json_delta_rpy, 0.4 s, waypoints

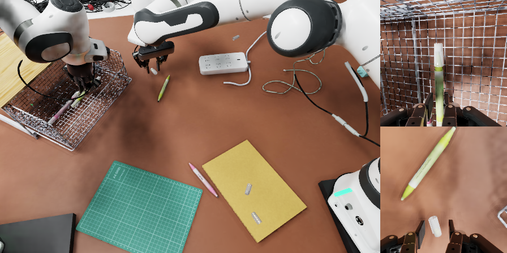R 586 15 25, -1 8 -100, -26 96 8, 40. L 492 264 51, 9 27 -96, -53 -80 -27, 20. Camera -133 -55 716, 53 -5 -85, -13 -99 -3

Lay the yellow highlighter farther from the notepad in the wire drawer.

{"right": {"position": {"x": 6.6, "y": 1.2, "z": -11.2}, "rotation": {"roll": -0.3, "pitch": -1.1, "yaw": 0.2}}, "left": {"position": {"x": -0.9, "y": 0.6, "z": 0.1}, "grip": 0.24}}
